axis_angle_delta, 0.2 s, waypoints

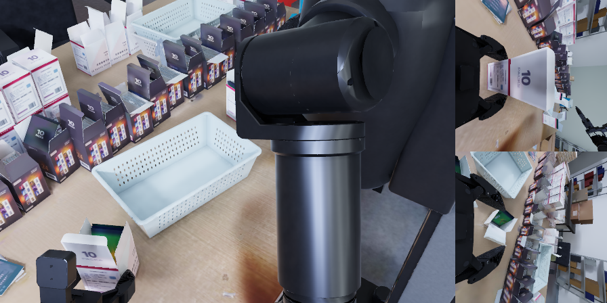R 377 -332 229, 77 22 -59, 28 -96 0, 92. L 312 342 58, 43 -77 -47, -87 -49 0, 79. Camera -147 578 770, 44 -60 -67, -81 -59 0

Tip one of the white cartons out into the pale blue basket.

left position: 0.0 0.0 0.0; rotation: -0.18 0.00 -0.98 0.1; gripper: 7.3
